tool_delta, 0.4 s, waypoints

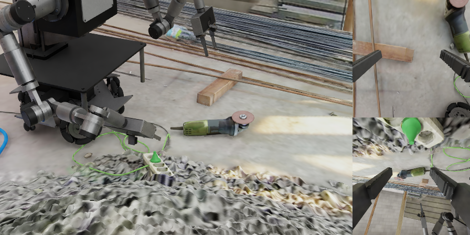R -91 991 1528, 48 67 56, -83 16 53, 59. L 153 911 2123, 26 96 -11, -41 1 -91, 92. Camera 1196, 0 51 86, 100 0 0

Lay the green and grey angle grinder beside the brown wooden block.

R500500500500500500501 L568621576483488492500
